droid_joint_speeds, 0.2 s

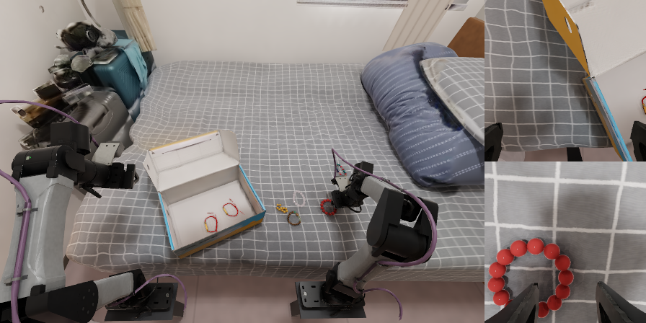R joints -22 99 58 -36 -5 -27, 319 -424 52, 24 -1 -97, 8 -100 3, 40. L joints 13 73 90 -80 7 12, 268 350 308, 47 -1 -88, -1 -100 0, 90. Camera -82 -6 821, 63 -2 -78, -1 -100 1

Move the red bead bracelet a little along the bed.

[-0.01, 0.22, 0.06, -0.01, -0.02, -0.03, 0.54, 0.00, 0.00, 0.00, 0.00, 0.00, 0.00, 0.00]
